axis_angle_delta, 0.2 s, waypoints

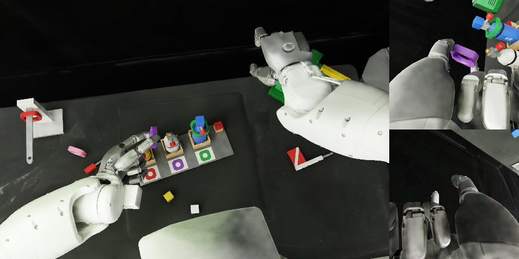R 564 -196 314, 44 6 -90, -84 36 -40, 39, tips -55 -70 201, -51 -118 200, -27 -76 100, -7 -79 93, 14 -82 84. L 448 75 194, 35 -93 -7, 40 22 -89, 51, tips -51 66 198, -50 129 198, -26 77 98, -6 78 94, 16 80 88. Camera 170 25 1028, 32 -6 -94, -18 -98 0

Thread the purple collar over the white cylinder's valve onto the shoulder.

right position: 0.0 0.0 0.0; gripper: 4.2; thumb: 0.0 0.0 0.0; index: 0.0 0.0 0.0; little: 0.0 0.0 0.0
left position: -1.5 -3.4 -0.4; rotation: 0.53 -0.49 -0.69 16.6; gripper: 0.6; thumb: 0.0 0.0 0.0; middle: 0.0 0.0 0.0; little: 0.0 0.0 0.0
